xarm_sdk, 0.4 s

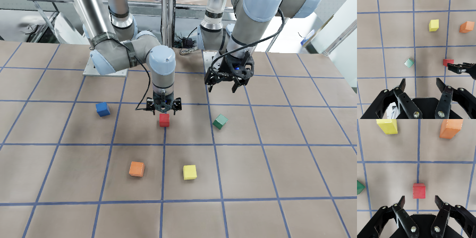R 435 -5 95, 0 0 -100, 2 -100 0, 88. L 427 215 253, 0 0 -100, 1 -100 0, 87. Camera 814 18 707, -50 6 -87, 2 100 6
right.set_servo_cartesian([435.4, -4.8, 94.8, 179.8, -0.1, 1.2])
right.set_gripper_position(850)
left.set_servo_cartesian([427.0, 215.4, 253.5, 180.0, -0.1, 0.3])
left.set_gripper_position(849)

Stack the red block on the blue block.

right.set_servo_cartesian([433.1, -2.9, 81.0, 179.7, 0.0, 1.3])
left.set_servo_cartesian([427.2, 215.2, 253.6, 180.0, -0.1, 0.3])
left.set_gripper_position(848)
